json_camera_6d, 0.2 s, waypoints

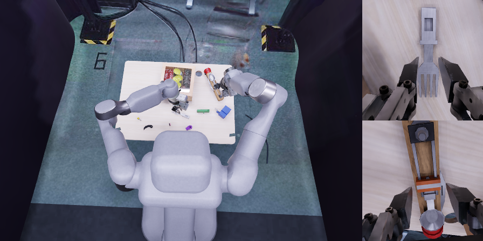R 248 -228 1439, -12 0 99, -93 34 -11, 45. L -5 -58 1419, 20 40 90, -42 86 -28, 25. Camera 1374, 0 -30 -95
{"right": {"position": [0.248, -0.228, 1.439], "rotation": [0.337, 0.941, 0.041, -0.934, 0.339, -0.111], "gripper": 0.045}, "left": {"position": [-0.005, -0.058, 1.419], "rotation": [0.883, 0.321, -0.343, -0.423, 0.861, -0.283], "gripper": 0.025}}

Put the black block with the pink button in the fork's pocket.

{"right": {"position": [0.248, -0.228, 1.439], "rotation": [0.337, 0.941, 0.040, -0.934, 0.339, -0.111], "gripper": 0.046}, "left": {"position": [-0.005, -0.053, 1.429], "rotation": [0.884, 0.319, -0.342, -0.422, 0.860, -0.288], "gripper": 0.025}}
